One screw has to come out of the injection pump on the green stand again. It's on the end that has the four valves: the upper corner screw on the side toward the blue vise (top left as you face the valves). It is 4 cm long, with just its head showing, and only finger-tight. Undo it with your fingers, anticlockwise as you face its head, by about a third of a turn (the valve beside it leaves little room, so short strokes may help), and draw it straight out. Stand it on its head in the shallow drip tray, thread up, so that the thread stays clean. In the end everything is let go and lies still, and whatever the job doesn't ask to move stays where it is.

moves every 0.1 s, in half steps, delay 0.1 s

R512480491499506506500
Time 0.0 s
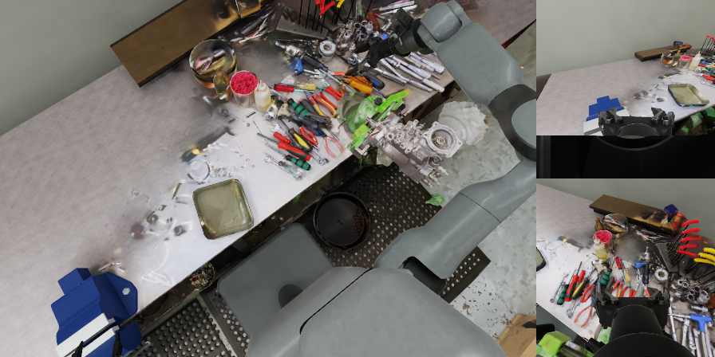C575 R564722404453584525544497590090e623632298 L391717207482558579597499522089e473687094

R526462481494510513500
R546434467493518524487
R560416459492526528487
R569408448492528533481e543460409
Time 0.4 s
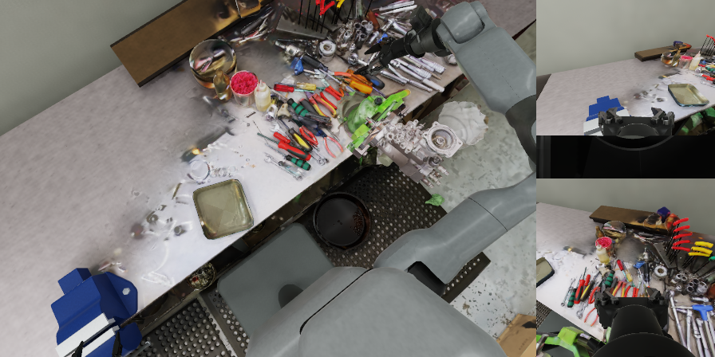C575 R571713399447580526552507585083e629631290 L391717207482558579597499522089e473687094

R575410438492530533487e527442402
R593420430491532527482
R594428421490532529488
R591436415490532532482
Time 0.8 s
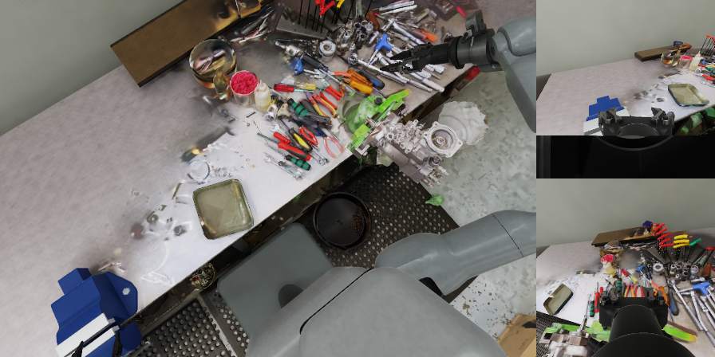C575 R586697386435568533565527571062e636623271 L391717207482558579597499522089e473687094

R591444410491534530487e497448389
R590456405491534530482e484446390
R594466398488536528488
R587474394488536532481
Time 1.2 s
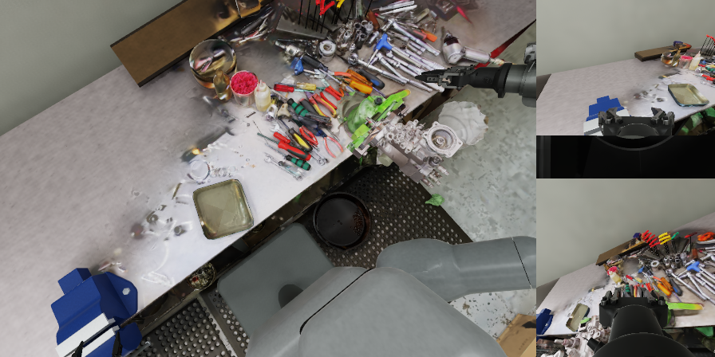C575 R603687368430556544571547553041e636615249 L391717207482558579597499522089e473687094

R582478391489536533486
R573488390491538534485e466470405
R567492389490538536491e457468416
R558510388485538533495
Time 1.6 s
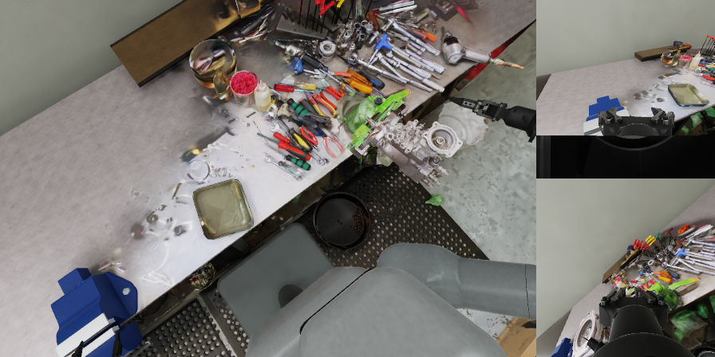C575 R618683347430541558566568531022e633612229 L391717207482558579597499522089e473687094

R551510393488538535500
R536512398489536538500
R528516403488534539500e462486447
R513520409486534538500e456478464
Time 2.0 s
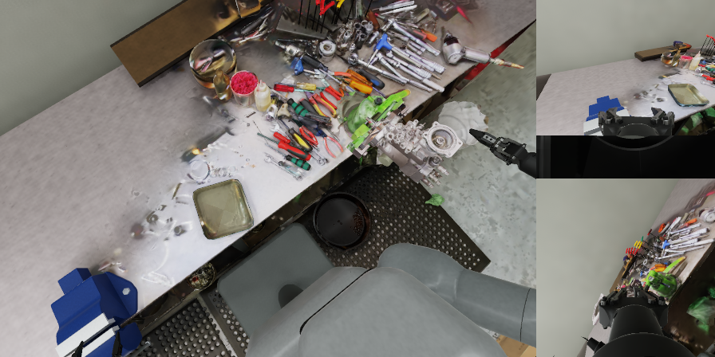C575 R627685326438530572551585509019e626609213 L391717207482558579597499522089e473687094

R505528414484534537500
R490528419484534537500
R483528427486534538500e459470494
R470528433483532539500e461462518
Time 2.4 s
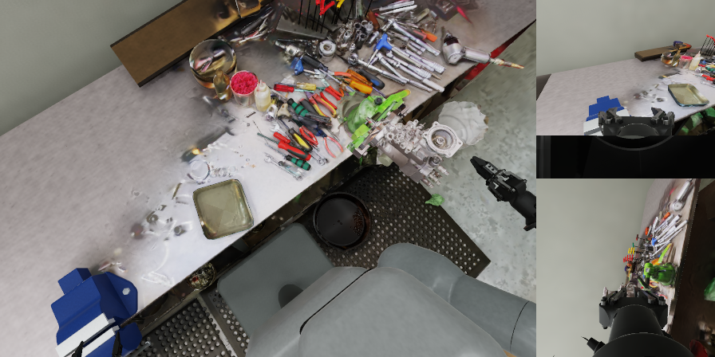C575 R627690310449522583526596490019e618606206 L391717207482558579597499522089e473687094

R463536438481530540500
R451532445481530540500
R445530453482530538500e472464542
R441526462483528536500e481462563
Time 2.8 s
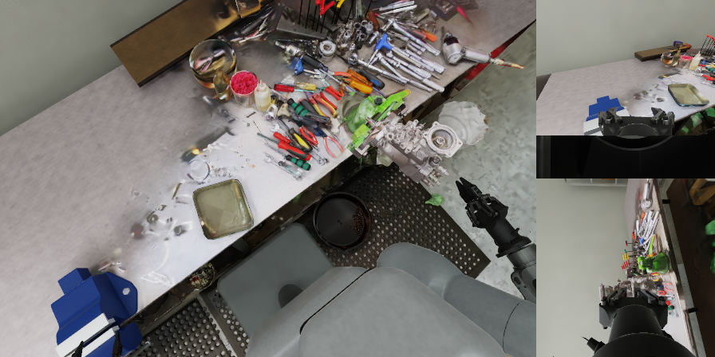C575 R619696298462520590495597477019e611600208 L391717207482558579597499522089e473687094

R438532467479524534500
R452522478486518524500
R466514487491512515500e501488538
R485506493495506509500e506494532
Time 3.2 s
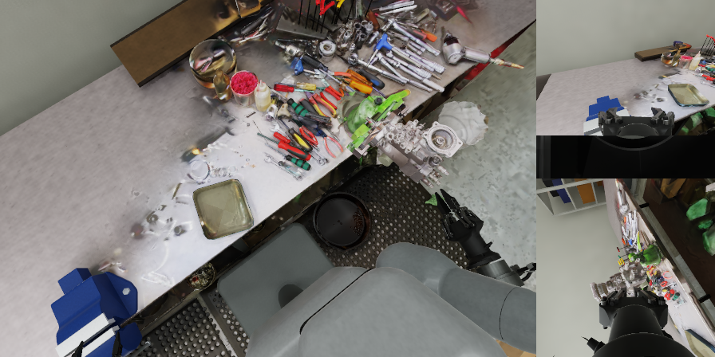C575 R608701293471522593472591469019e608595216 L391717207482558579597499522089e473687094

R493508496
hold
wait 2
R500504516495500504500
R498508531492500509500
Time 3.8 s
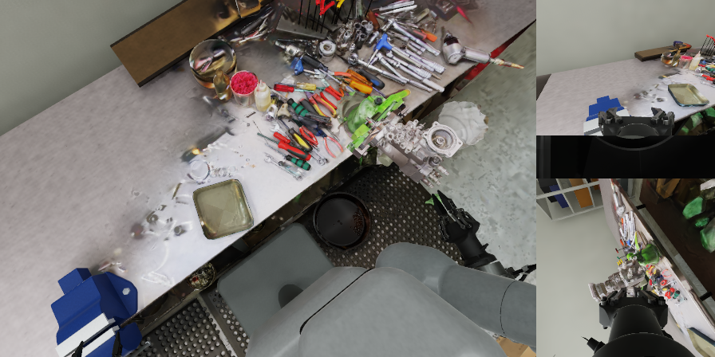C575 R607701292472524593468589468019e609594221 L391717207482558579597499522089e473687094

R491510539489498510500
R487512541488498512500
R485510533490498508500
R486510524494498506500
